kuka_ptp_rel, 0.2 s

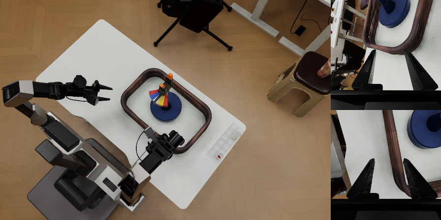R joints -4 101 -86 66 32 -79, 286 -261 175, 19 55 -81, 97 -24 6, 53. L joints -35 94 -56 -8 -7 55, 323 67 191, 60 -64 -49, -73 -18 -66, 53. Camera 120 -469 1435, 24 19 -95, 62 -78 0

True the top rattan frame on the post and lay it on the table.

R: PTP_REL {A1 -0.72, A2 5.60, A3 -4.51, A4 3.25, A5 3.50, A6 -6.00}
R: GRIP(51.6)
L: PTP_REL {A1 -2.99, A2 3.90, A3 -3.38, A4 -0.28, A5 0.13, A6 2.67}
L: GRIP(51.4)
